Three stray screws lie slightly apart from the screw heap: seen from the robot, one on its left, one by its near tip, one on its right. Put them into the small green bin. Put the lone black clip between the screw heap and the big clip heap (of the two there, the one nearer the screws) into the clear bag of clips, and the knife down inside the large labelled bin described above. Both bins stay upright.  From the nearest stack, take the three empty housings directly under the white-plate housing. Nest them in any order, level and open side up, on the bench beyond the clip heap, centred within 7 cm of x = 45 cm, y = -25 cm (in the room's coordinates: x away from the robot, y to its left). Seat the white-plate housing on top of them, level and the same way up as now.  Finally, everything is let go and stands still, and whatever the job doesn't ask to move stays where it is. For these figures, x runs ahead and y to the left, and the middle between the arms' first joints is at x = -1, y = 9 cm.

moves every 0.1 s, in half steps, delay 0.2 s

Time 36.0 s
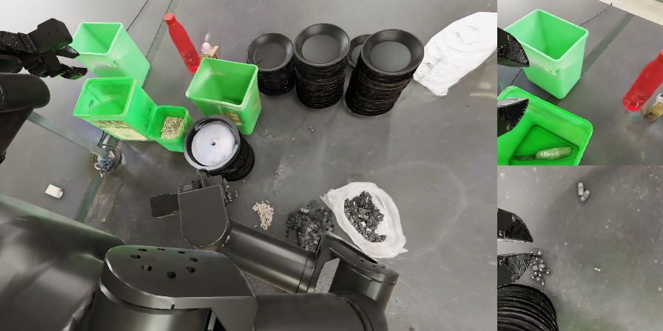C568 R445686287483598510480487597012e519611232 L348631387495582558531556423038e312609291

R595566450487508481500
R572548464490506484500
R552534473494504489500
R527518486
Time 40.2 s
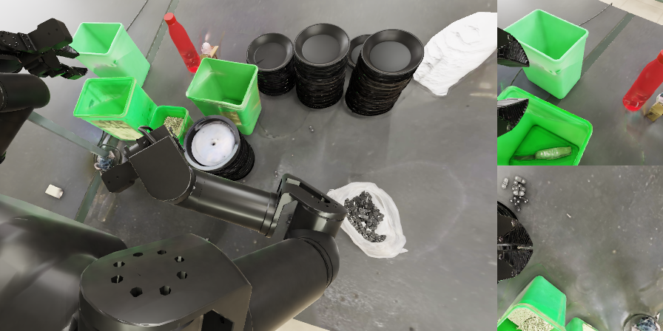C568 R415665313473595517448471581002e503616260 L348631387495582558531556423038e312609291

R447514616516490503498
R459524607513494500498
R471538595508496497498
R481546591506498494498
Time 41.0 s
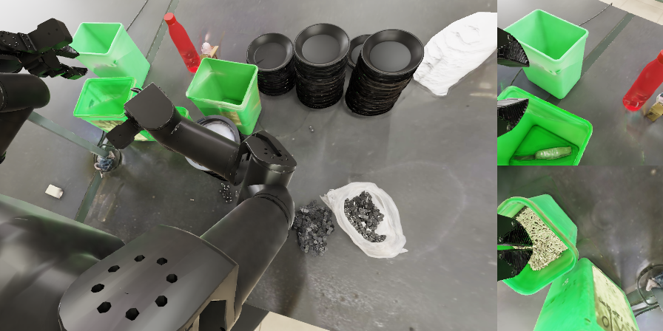C568 R397676353468590530441456568002e485612279 L348631387495582558531556423038e312609291

R484542522513488494498
R482544517516482492498
R484540508518478490498
R487536506519476487498
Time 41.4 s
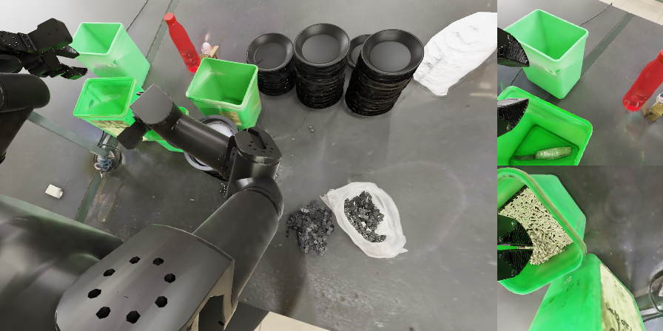C568 R394684360468588535436452560002e479611282 L348631387495582558531556423038e312609291

R491520503510484492498
R497506499503496497499
hold
R497498499
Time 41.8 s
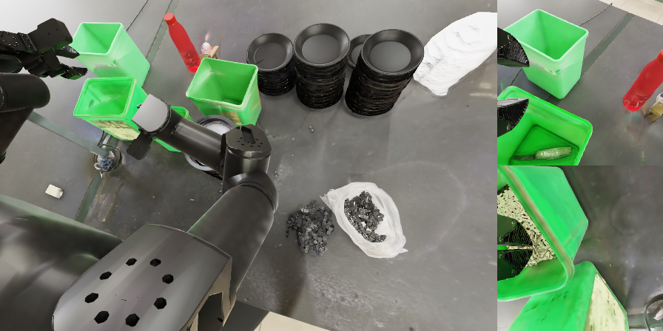C568 R392690361468586540426451547002e477610283 L348631387495582558531556423038e312609291

hold
hold
R499500498500498500516
R499500498500498500516
R500500500500500500513
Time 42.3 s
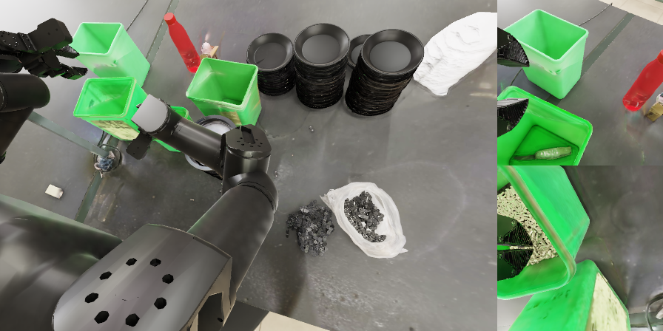C568 R392690361468586540427451547003e477610283 L348631387495582558531556423038e312609291

R500500500500500500505
hold
hold
hold
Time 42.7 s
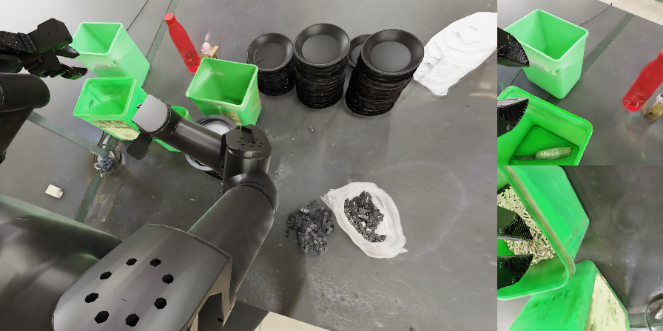C568 R392690361468586540426451547016e477610283 L348631387495582558531556423039e312609291

hold
R505484496491510505500
R513468494482522510500
R516454492481524511500
R516450486482520508500
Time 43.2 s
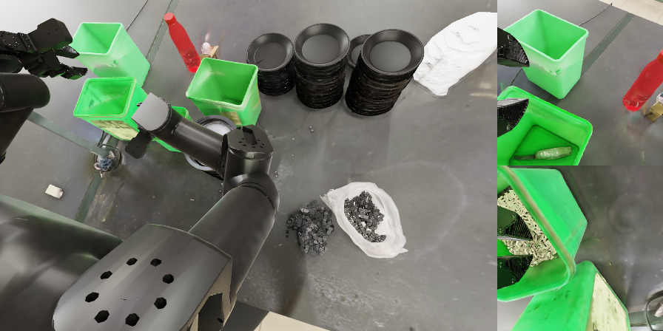C568 R393688360468587537430452553016e478610283 L348631387495582558531556423039e312609291

R516450478487514505500
R513452470491510503500
R510450450491506503500
R512448437492504503500e543502483
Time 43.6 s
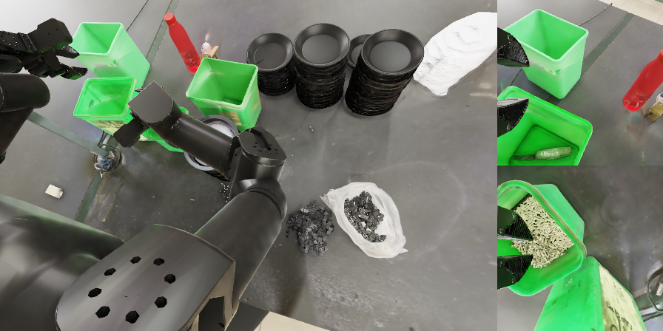C568 R397679356469590531439456567016e482611281 L348631387495582558531556423039e312609291

R509452433495502504500e542502479
R509458435
R509480442493506498500
R509500446487512492500
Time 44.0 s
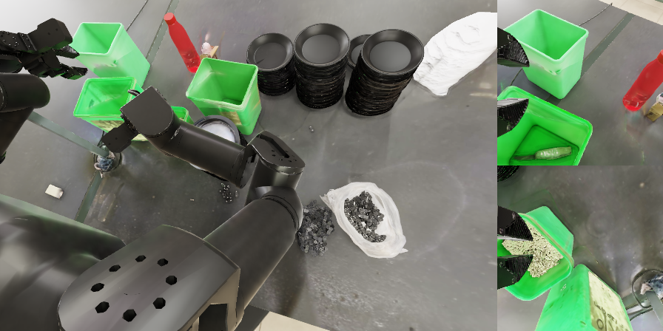C568 R400670344469591527442459571016e489612277 L348631387495582558531556423039e312609291

R510528437483514489500
R509546429482514489500
R515570410479516488500
R518580405478518486500
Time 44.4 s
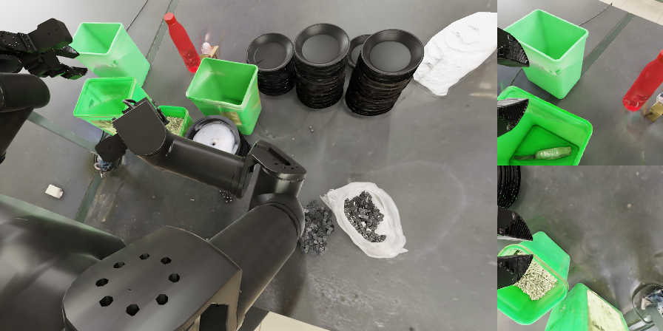C568 R403672333477595521447469579016e489615274 L348631387495582558531556423039e312609291

R519586396478518484500
R522586397480518484500
R519582402482518485500
R518576411485516486500
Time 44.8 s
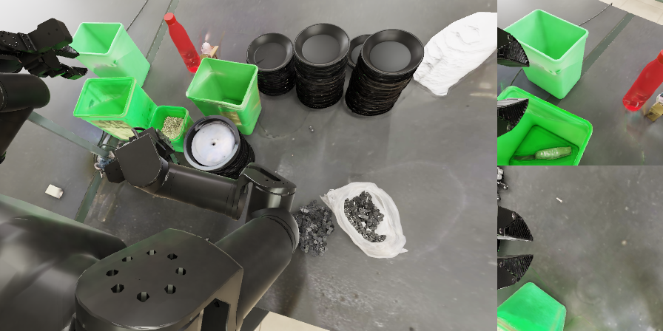C568 R408688315489599510456486589016e486620267 L348631387495582558531556423039e312609291

R512556432488512489500
R510542450490510491500
R504520475496506495500
R501506489
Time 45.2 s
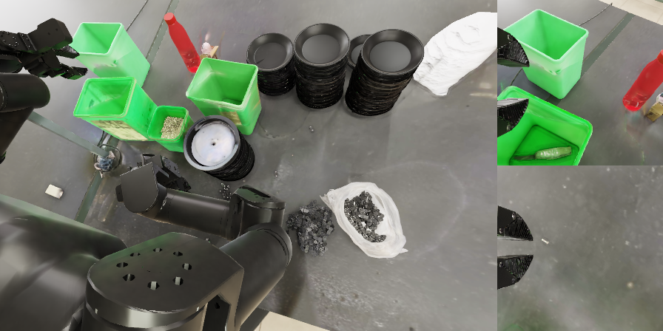C568 R412701300499600501465498594016e482624260 L348631387495582558531556423039e312609291

hold
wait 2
R489514499
R478530499
R484536497
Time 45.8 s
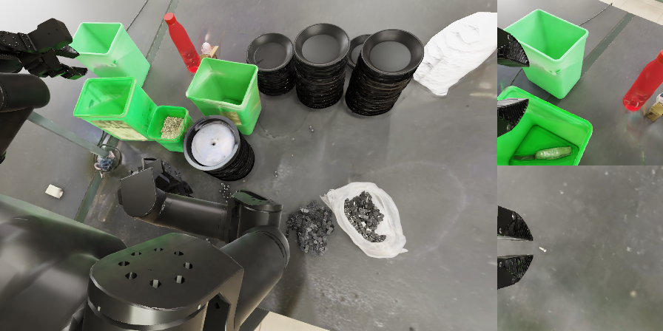C568 R412703298500600500467500594016e480625259 L348631387495582558531556423039e312609291

R495534498
R500530500
R499528498
R497522499
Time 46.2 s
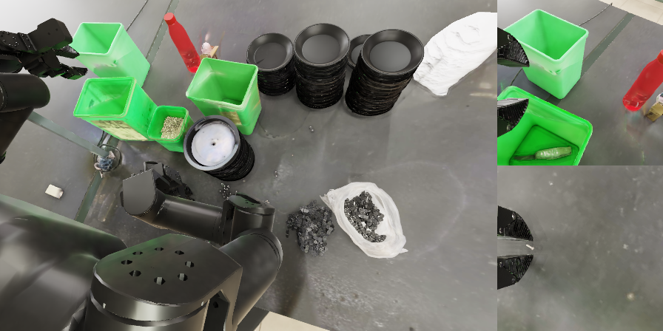C568 R410710297500600500467500594016e477626257 L348631387495582558531556423039e312609291

R499516498
R498508501498502501483
R498502501500502500483
R498500501500500500490
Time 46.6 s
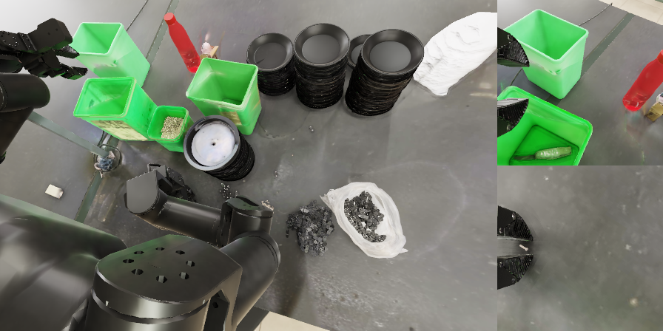C568 R410713297500600500467500594013e476627256 L348631387495582558531556423039e312609291

R497500499500500500495
R497500499501500502495
R498500501500500500495
R500476500
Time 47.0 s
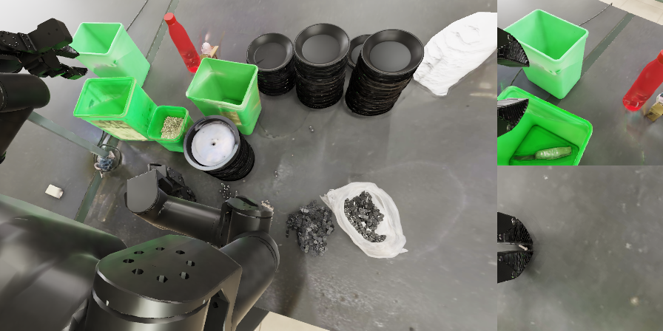C568 R410714297500600500468500595006e476627256 L348631387495582558531556423039e312609291

R500452500
R497442503
R499448503
R499470503
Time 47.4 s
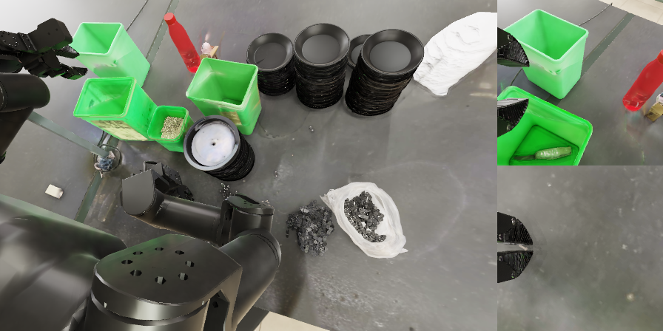C568 R410708297501600499468501595006e477626258 L348631387495582558531556423039e312609291

R499490504
hold
hold
hold
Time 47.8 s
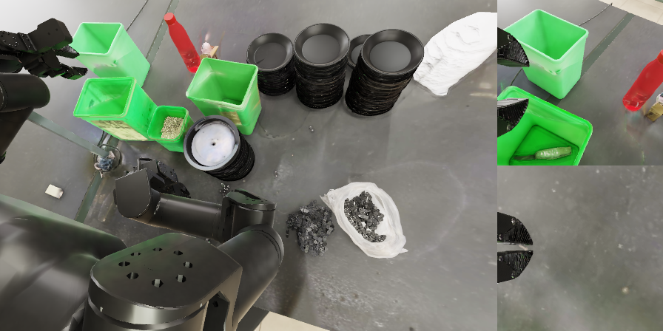C568 R410702297500600500468500595006e478625260 L348631387495582558531556423039e312609291

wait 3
R500478513499498503495
R497458528498496507495
R493430560502494512495
R492416575503492516495
R488408595512488521495
R487410602519488523495e540466543
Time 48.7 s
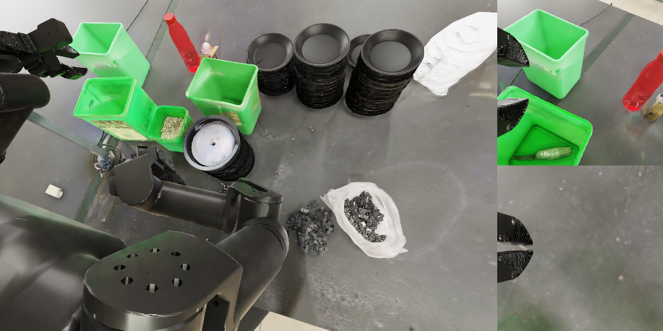C568 R409693304495600498464500593006e482622264 L348631387495582558531556423039e312609291

R482420608525488523495e536468536
R480426613529486524495
R480448602526486521495
R483464597525488517495
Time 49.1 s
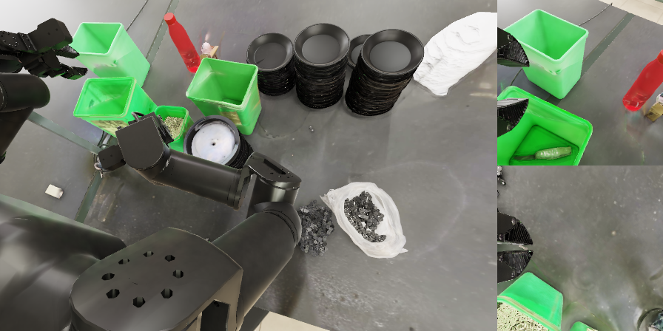C568 R405677323478597510456481588006e488617271 L348631387495582558531556423039e312609291

R483486586522488509495
R483500580520490504495
R477516569514490497495
R479528560508490493495
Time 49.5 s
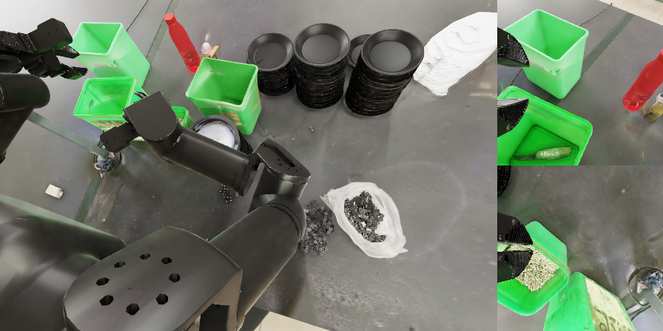C568 R401671342467591523451462578006e490613275 L348631387495582558531556423039e312609291

R483538555508492493495
R488540551509494495495
R490542537509492497495
R489540529512492498495
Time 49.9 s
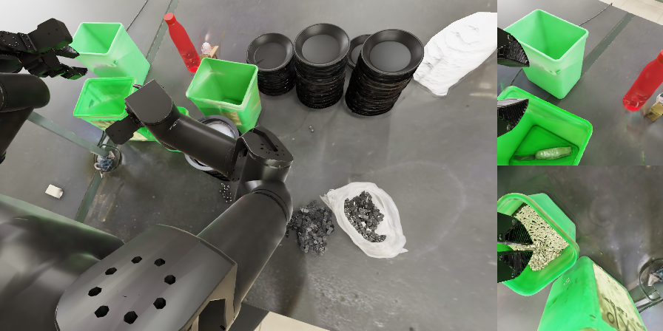C568 R397676354468590528445458572005e484611281 L348631387495582558531556423039e312609291

R486544520517486494495
R481546513520478491495e484492514
R482540508519476489495e486488515
R488532508519476487495
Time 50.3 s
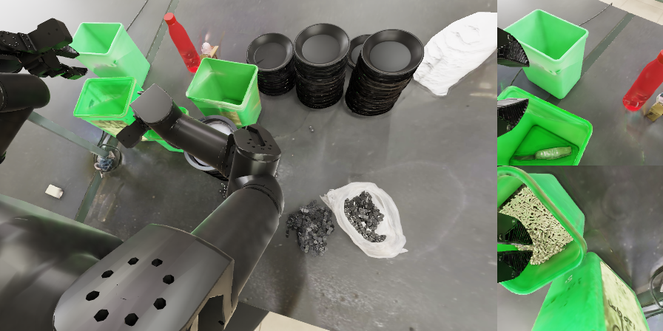C568 R394685360467588535438452562005e480610283 L348631387495582558531556423039e312609291

R493518505510486492495
R498506501
hold
R496498499
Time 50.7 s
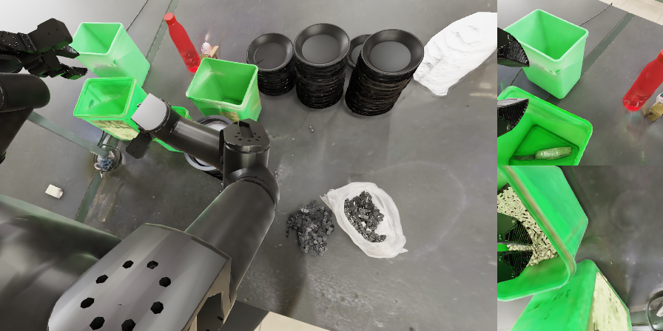C568 R392690361468586539428451549005e478608285 L348631387495582558531556423039e312609291

R496498499
hold
hold
R496500499
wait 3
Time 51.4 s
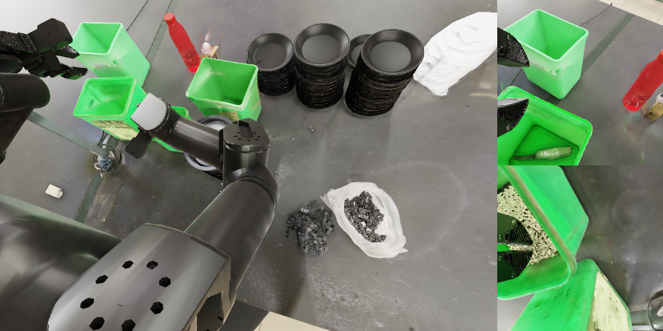C568 R392690361468586539428451549005e477608285 L348631387495582558531556423039e312609291

hold
R500500500500500500514
R500500500500500500511
R500500500500500500509
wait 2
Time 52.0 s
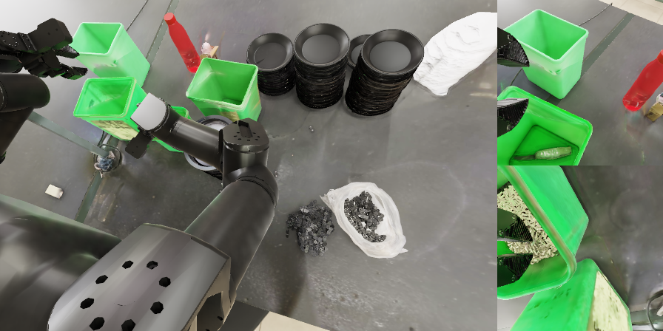C568 R392690361468586539428451549014e477608285 L348631387495582558531556423039e312609291

hold
hold
R507486495491512505500
R512470492481524513500
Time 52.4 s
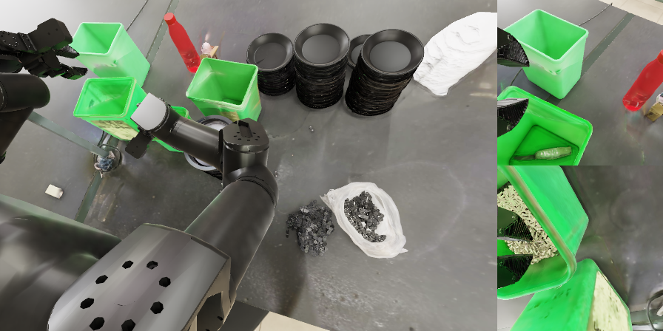C568 R392690361468586539428451549015e478608285 L348631387495582558531556423039e312609291

R517454488477526514500
R519448483477524508500
R516448473483516506500
R509450465487510505500
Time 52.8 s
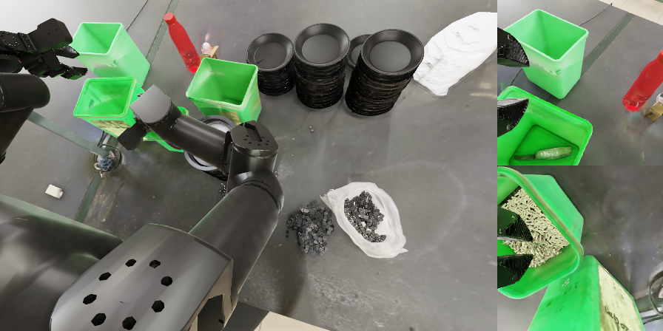C568 R395684358468589532439455565015e480609284 L348631387495582558531556423039e312609291

R516456454489510506500
R514452449493508509500
R524446447493504498500
R528436452494502487500
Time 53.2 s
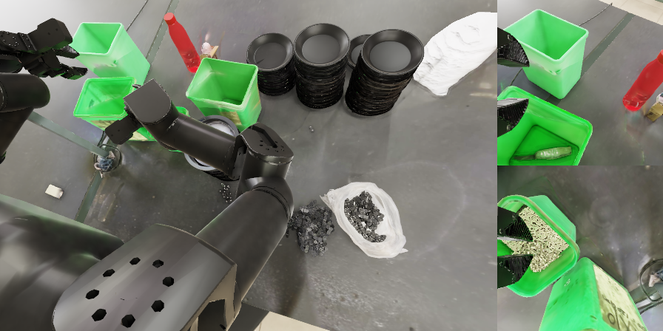C568 R398674351468591527447459574015e485610282 L348631387495582558531556423039e312609291

R538424457495500485508
R550424455494498483508e539462520
R560442460495498485510e546462516
R563460463495498487507
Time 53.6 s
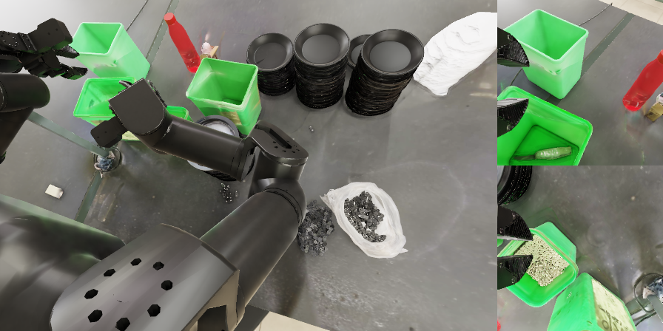C568 R405662340476595521445469577019e492608281 L348631387495582558531556423039e312609291

R585480453494502489509
R600488446495504491506
R614494439493506492505
R617496434494506494500e597464439
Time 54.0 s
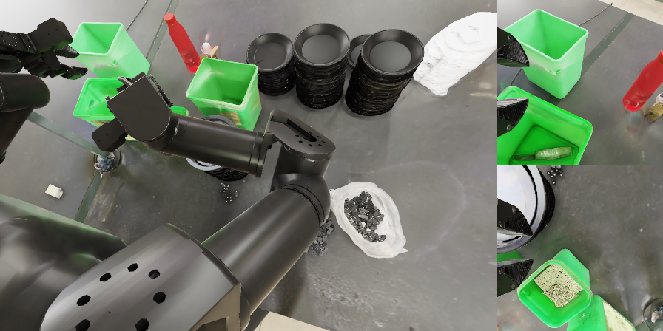C568 R420655331485597517442477578029e503602280 L348631387495582558531556423039e312609291

R614506437496508495500e595462427
R609516443499508496500
R581522453499506498500
R559522463500506500500
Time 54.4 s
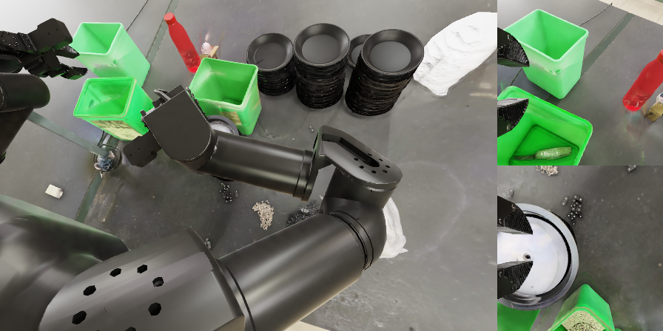C568 R443656319490598515445482582032e520596267 L348631387495582558531556423039e312609291

R527512480
R509504490
hold
hold
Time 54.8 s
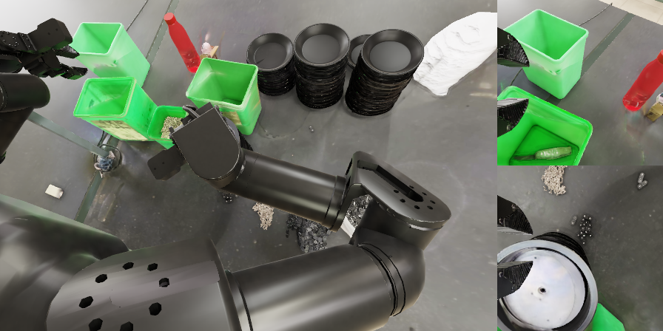C568 R453659313491598515448482584032e528594256 L348631387495582558531556423039e312609291

hold
R499522496
R495546493
R497554491
R496548495
R498526501499498498468
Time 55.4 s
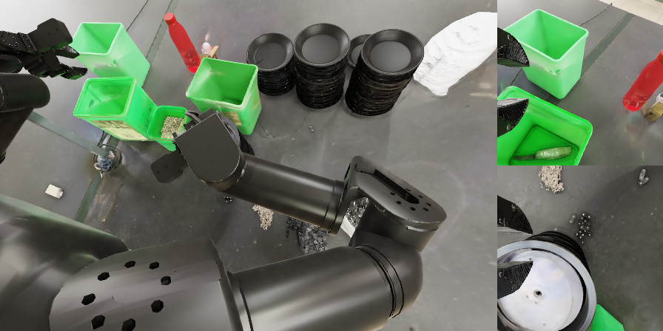C568 R452664313490598516448481584032e528595255 L348631387495582558531556423039e312609291

R499510498499500498468
R499502498500500500477
R502500499500500500487
R502500499500500500487
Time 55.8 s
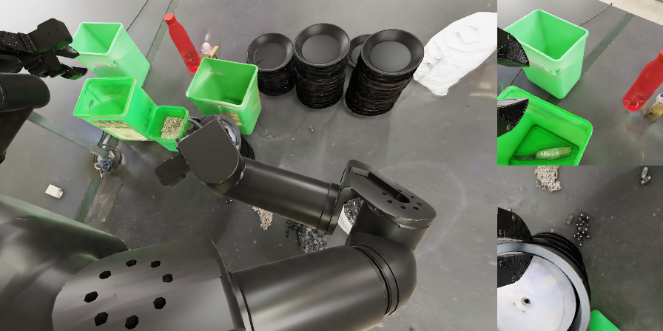C568 R452668313491598515448482583014e527597255 L348631387495582558531556423039e312609291

R502500499498500501487
R502476499
R503452501
R500440506
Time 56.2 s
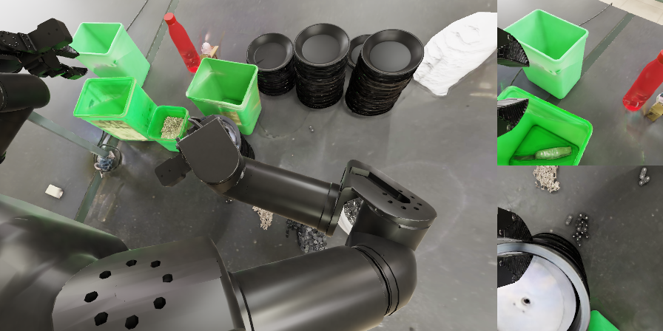C568 R452668312490599514448483584014e527596255 L348631387495582558531556423039e312609291

R500444506
R502466506
R502486506
hold
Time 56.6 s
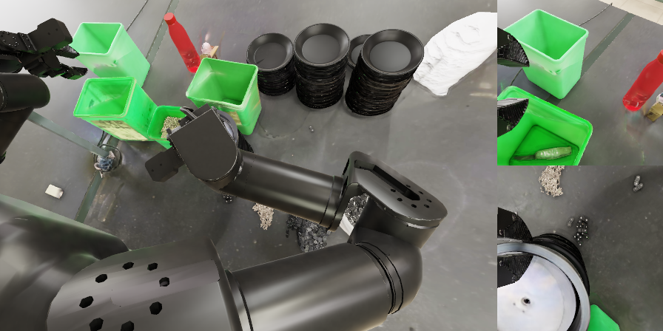C568 R452658312490599514448483583014e528594257 L348631387495582558531556423039e312609291

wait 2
R478498491501490497490
R455498480501480497490
R418498459501464497490
R402498449501456496490
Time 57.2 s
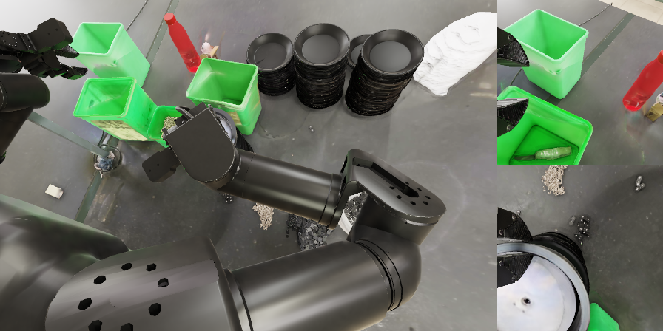C568 R450657312491599515444483581014e527594259 L348631387495582558531556423039e312609291

R389504443501452497490
R393510448504452499490
R412526454503458497490e449510554
R430538463502464495490e452504551
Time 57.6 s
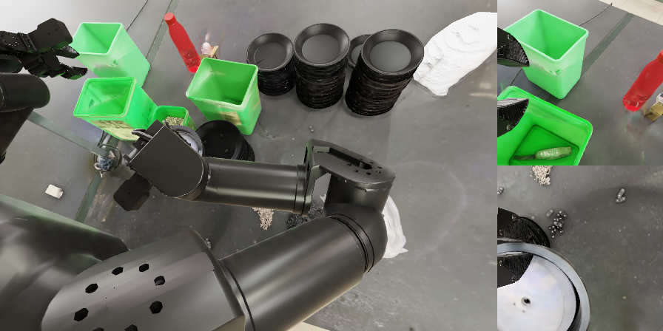C568 R430657302489599513422483561014e518599268 L348631387495582558531556423039e312609291

R452556478501470496490
R465568485499476496490
R482596496497484499490
R484618497494484502490
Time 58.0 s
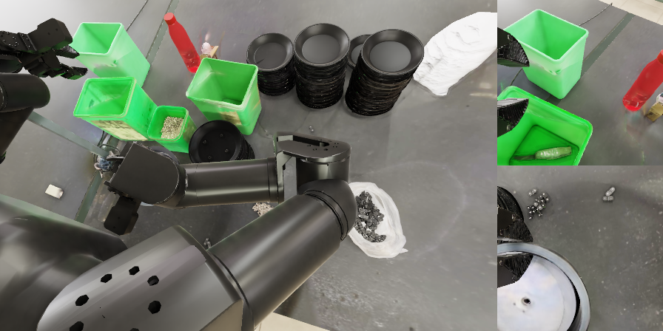C568 R417666296488599512410484540014e509601275 L348631387495582558531556423039e312609291

R501630502492490503490
R506628506493492505490
R510610503494496502490
R509590501e480528484
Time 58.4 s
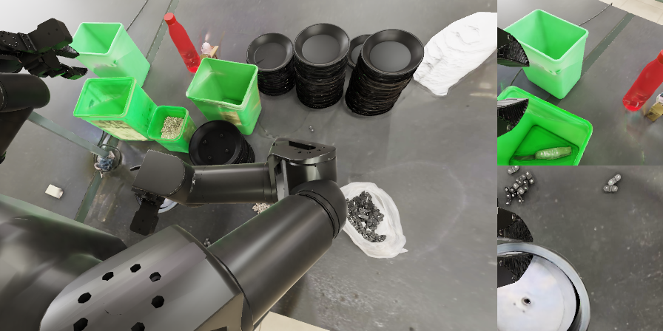C568 R414688296483598508407482531014e506604275 L348631387495582558531556423039e312609291

R501564497e482524485
R501548496
R497524499500498500515
R499510496500498500515
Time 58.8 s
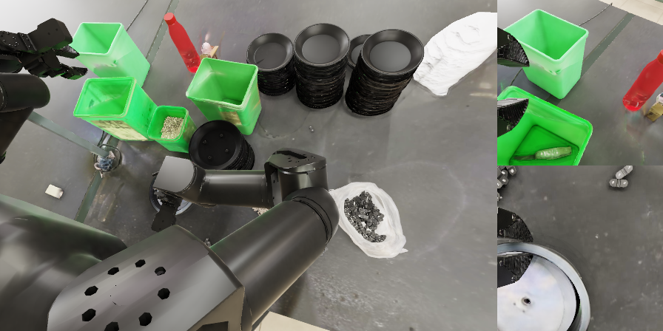C568 R415705297483598506407482531014e503608272 L348631387495582558531556423039e312609291

R497502497500500500513
R499502498500500500506
hold
hold
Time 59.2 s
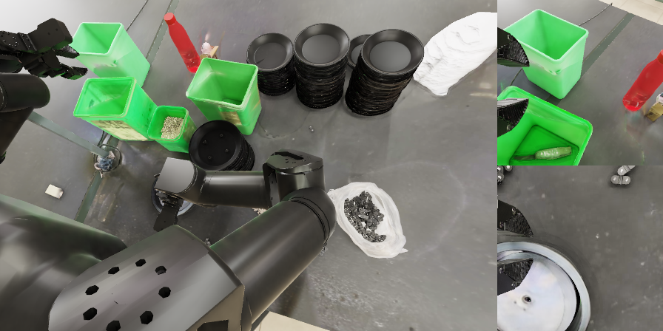C568 R415706297483598506406482530026e503609272 L348631387495582558531556423039e312609291

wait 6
R503474497
R508450497
R511440502505508507500
R515444506511514513500
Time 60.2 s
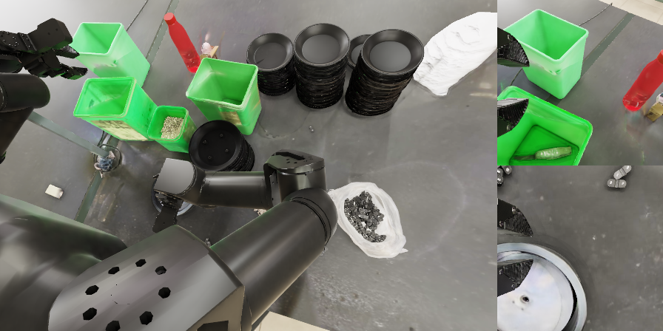C568 R415704296483598505406482530028e504608271 L348631387495582558531556423039e312609291

R534440501514522521500
R550432498515530526500
R574426500518534528493
R581420495516534528493
